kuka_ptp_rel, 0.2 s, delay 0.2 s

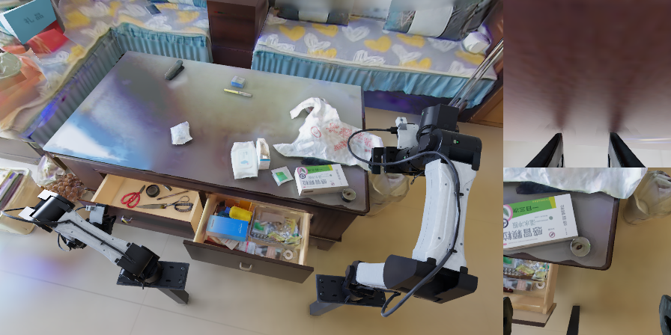R joints -12 76 98 -85 -5 -12, 269 -351 629, 47 0 -88, 3 -100 2, 98. L joints 69 161 72 20 49 63, 259 638 105, 78 -5 -62, -5 -100 2, 30. Camera -177 10 1217, 57 2 -82, 7 -100 3

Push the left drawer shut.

L: PTP_REL {A1 -4.62, A2 4.43, A3 4.38, A4 7.78, A5 -1.81, A6 -8.72}
L: GRIP(30.3)
